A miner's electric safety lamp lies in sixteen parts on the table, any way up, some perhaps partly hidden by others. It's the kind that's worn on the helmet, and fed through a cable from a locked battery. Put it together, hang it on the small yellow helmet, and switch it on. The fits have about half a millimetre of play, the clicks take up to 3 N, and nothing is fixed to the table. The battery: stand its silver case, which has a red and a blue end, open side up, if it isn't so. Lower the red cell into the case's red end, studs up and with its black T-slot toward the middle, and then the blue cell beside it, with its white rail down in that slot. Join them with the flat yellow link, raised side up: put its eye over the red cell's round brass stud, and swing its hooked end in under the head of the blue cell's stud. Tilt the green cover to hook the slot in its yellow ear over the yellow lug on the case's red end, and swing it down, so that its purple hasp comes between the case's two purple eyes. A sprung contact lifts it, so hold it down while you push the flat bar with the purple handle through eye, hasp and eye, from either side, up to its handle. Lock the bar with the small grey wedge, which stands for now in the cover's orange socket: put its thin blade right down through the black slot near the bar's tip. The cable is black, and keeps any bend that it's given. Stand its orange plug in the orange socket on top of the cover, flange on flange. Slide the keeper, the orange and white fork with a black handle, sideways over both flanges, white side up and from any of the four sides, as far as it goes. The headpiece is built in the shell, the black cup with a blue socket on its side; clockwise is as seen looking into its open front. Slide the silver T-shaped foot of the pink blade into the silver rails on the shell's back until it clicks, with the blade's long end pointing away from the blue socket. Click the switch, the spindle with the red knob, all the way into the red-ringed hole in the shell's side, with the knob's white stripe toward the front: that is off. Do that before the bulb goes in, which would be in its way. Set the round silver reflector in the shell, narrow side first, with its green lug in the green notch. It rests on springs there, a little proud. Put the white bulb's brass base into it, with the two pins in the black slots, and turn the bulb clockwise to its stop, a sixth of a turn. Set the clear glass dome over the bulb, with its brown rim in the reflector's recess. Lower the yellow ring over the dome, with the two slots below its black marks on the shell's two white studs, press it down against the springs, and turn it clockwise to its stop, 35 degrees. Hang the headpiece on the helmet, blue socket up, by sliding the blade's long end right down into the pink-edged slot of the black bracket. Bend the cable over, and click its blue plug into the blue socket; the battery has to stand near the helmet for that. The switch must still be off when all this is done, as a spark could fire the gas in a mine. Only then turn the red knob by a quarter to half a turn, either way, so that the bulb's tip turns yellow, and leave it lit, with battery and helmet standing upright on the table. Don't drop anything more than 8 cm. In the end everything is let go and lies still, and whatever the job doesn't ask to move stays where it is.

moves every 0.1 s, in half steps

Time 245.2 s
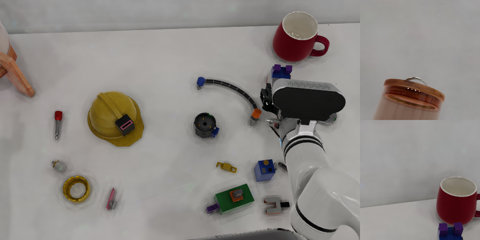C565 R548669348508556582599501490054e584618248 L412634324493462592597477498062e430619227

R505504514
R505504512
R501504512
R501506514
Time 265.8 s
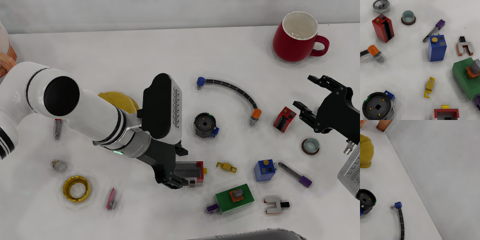C565 R555656340452539578540430560046e612600230 L498675308549587500499500400051e426594266

R545506561500520494500 L434478497
R527502540500512496500 L458486499
R527502536498512498500 L458486499
R540506547498516496500 L450480496
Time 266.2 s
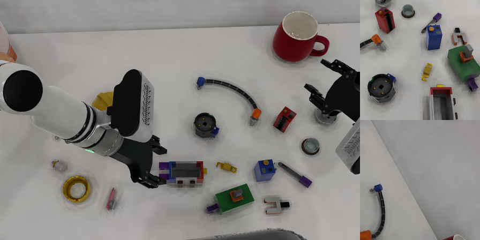C565 R562657349462541583544430555046e612600235 L488672308549587500499500400051e418592264

R550508556497520492500 L434478497
R529504536498512496500 L458486497
R529506534496512496500 L458486497
R543514543492520495500 L447478494
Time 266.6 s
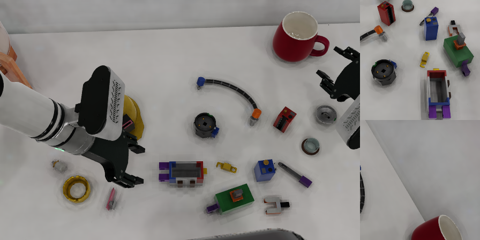C565 R570659358473545585548430552046e612599242 L478668307549587500499500400051e412589260

R554512552493524492500 L434476497
R550512546492522495500 L431476495
R549518540488522495500 L429474495
R545514539487520493500 L433478495
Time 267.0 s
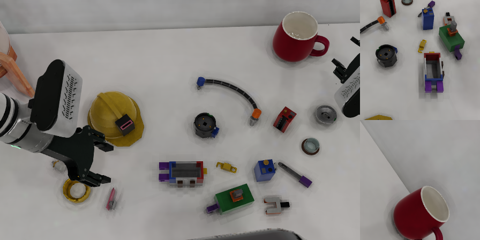C565 R581663366490553584554432549046e612596253 L465663306549587500499501400052e405585256

R538514531486520495500 L433478495
R532516524484520497500 L431476493
R530514520484518495500 L436478497
R523520512480518496500 L438478497
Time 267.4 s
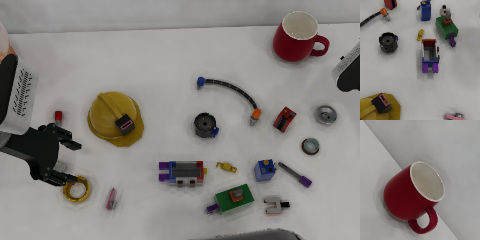C565 R587668369503563577559437550046e609589265 L452658305549587500499500400052e401582253

R518528505472520496500 L437476495
R504526494468518498500 L460486497
R491520487468516500500 L486496499
R474518472466512503500
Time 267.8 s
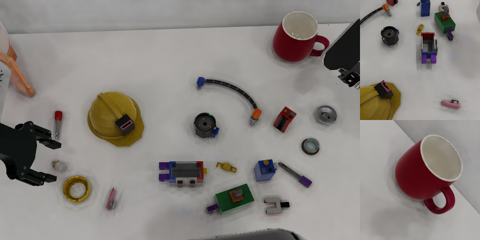C565 R587675365511580559565449556046e603581278 L446656304549587500500500400052e399579252

R465516462464508505500
R455508459466504507500
R453504455468504504500
R461502467476502504500
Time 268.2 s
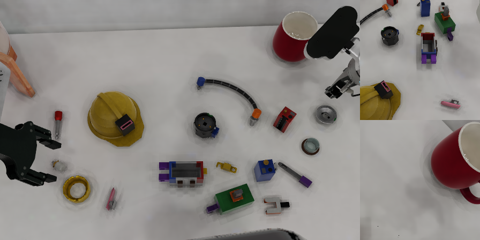C565 R579678356510592538568466565046e597576285 L446656304549587500500500400052e399579252

R457496465478498506500
R457494455474498506500
R455494459476498506500
R455490459478496506500
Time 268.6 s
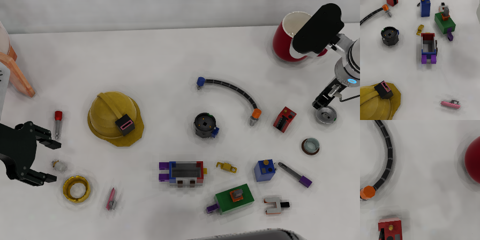C565 R571677347506598521567480571046e592575288 L446656304549587500500500400052e398579252

R455488457480494505500
R457486463482496505500
R468488470484496505500
R474490478488496505500
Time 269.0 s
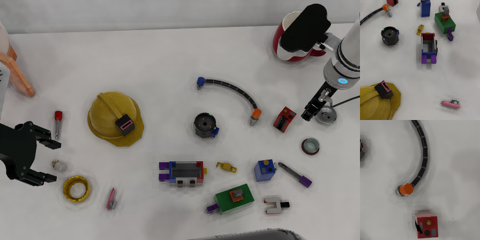C565 R563675339502600509565492576046e589574290 L446656304549587500500500400052e398579252

R481492481490498503500
R483494485492498503500
R483494489
R487496489496500500500
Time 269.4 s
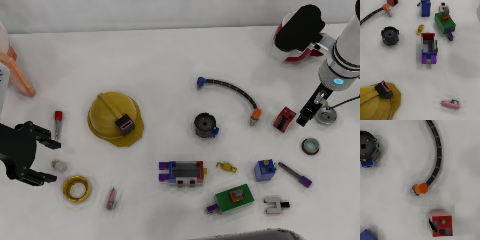C565 R560674336501600504564496577046e588574290 L446656304549587500500500400052e398579252

R487494491494498500500
R487494491494498502500
R487494491496500502500
R491498493
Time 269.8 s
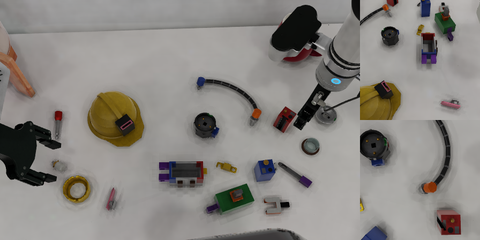C565 R558673334500600501564499577046e587573291 L446656304549587500500500400052e398579252

R494498498
hold
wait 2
R494502504
R490504507
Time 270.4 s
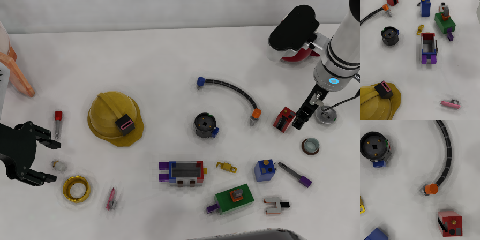C565 R558673334500600501564499577046e586574291 L446656304549587500500500400052e398579252

R490506507
R491506509
R489506509
R489506509
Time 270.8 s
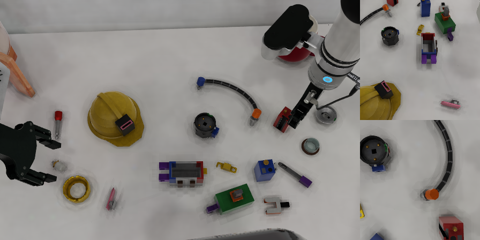C565 R556675336500600501564500577046e583575292 L446656304549587500500500400052e398579252

R489506509
R489506509
R489506509
R491508509
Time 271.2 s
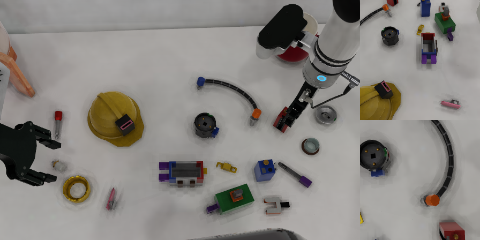C565 R554676337500600501564499577046e580576293 L446656304549587500500500400052e398579252

R489508509
R488506507
R490508507
R492510507
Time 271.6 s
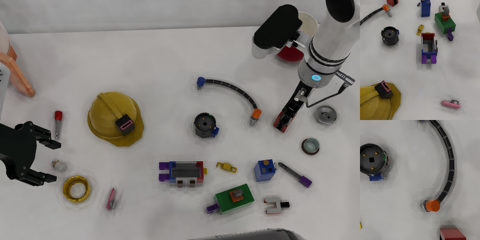C565 R553678338500600501564499577046e577577293 L446656304549587500500500400052e398579252

R492510507
R492510505
R494512502
R496512502
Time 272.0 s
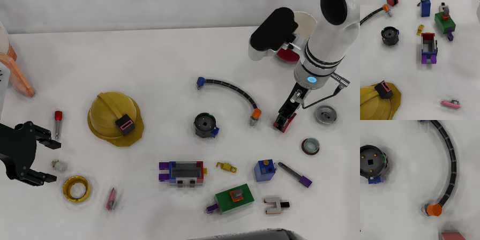C565 R552680339500600501564500577046e575579293 L446656304549587500500500400052e398579252

R498512502
R500514504
R500512502
R500506502
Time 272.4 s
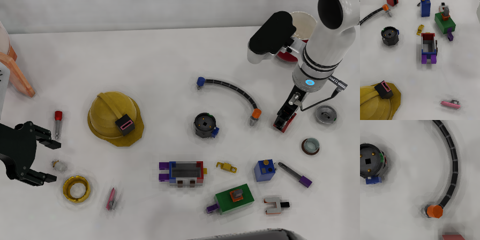C565 R552682339500600501564500577046e573580293 L446656304549587500500500400052e398579252

hold
R500500502500500500470
R500500502500498500470
R500500502500500500481
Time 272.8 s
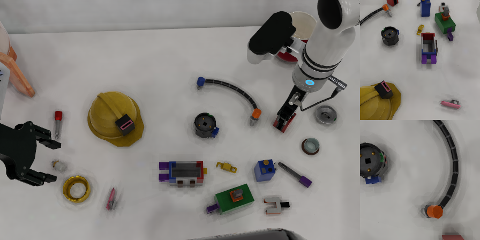C565 R552682339500600501563500578028e573580293 L446656304549587500500500400052e398579252

R500500500500500500490
R500500500500500500490
R500500500500500500490
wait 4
R500474500 L520512495501490490500
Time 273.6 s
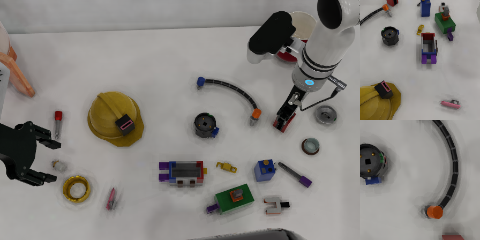C565 R552682339500600500564500577028e573579293 L446656304550586502502501400052e398580250

R498448500 L539524487503476482500
R481442491500510500490 L549532478500472478500
R460450479500520500490 L549530478502472478500
R467470482500510500490 L531520486501482484500
